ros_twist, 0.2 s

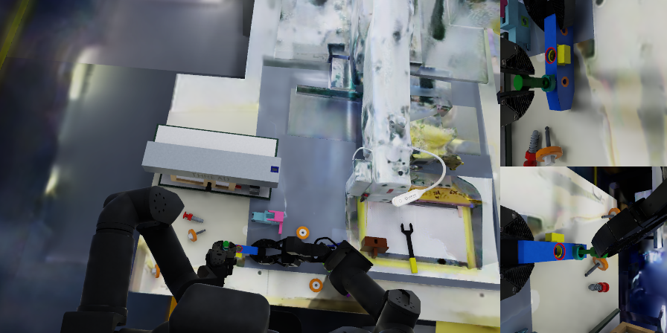R 318 -50 26, 3 89 -46, 100 -3 0, 26. L 313 46 94, 52 -2 -85, 5 100 1, 20. Camera 62 -41 1441, 37 2 -93, 9 -100 1

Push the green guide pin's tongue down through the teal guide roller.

right_twist: {linear: {x: 0.000, y: 0.000, z: 0.000}, angular: {x: 0.00, y: 0.00, z: 0.00}}
right_gripper: {position: 0.019}
left_twist: {linear: {x: -0.003, y: -0.008, z: -0.009}, angular: {x: 0.01, y: -0.01, z: 0.04}}
left_gripper: {position: 0.013}
